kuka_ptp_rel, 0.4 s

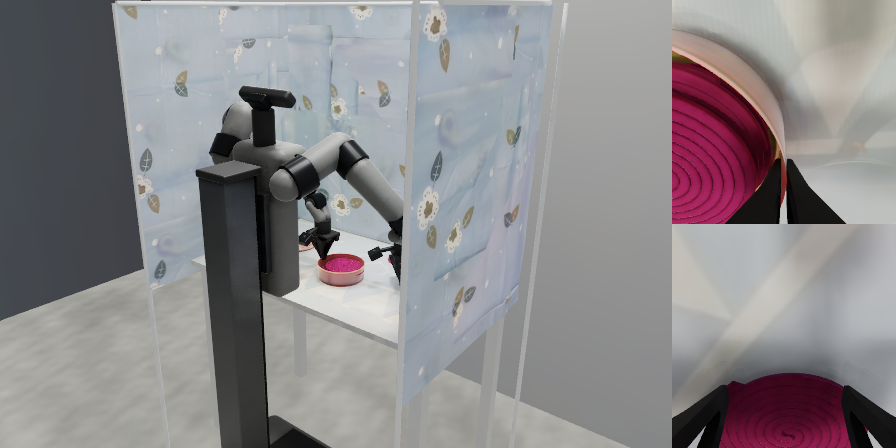R joints -20 50 -41 -109 -49 -7 -77, 406 -171 27, 0 -1 -100, 72 70 -1, 71. L joints -55 46 -82 -104 -52 -28 -56, 329 97 57, 1 -1 -100, 1 100 -1, 3. Camera -1073 -1116 852, 72 60 -34, 64 -77 0

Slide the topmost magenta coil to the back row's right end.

R: PTP_REL {A1 0.78, A2 -1.16, A3 0.04, A4 1.18, A5 -1.40, A6 -0.02, A7 0.41}
R: GRIP(71.7)
L: GRIP(0.0)
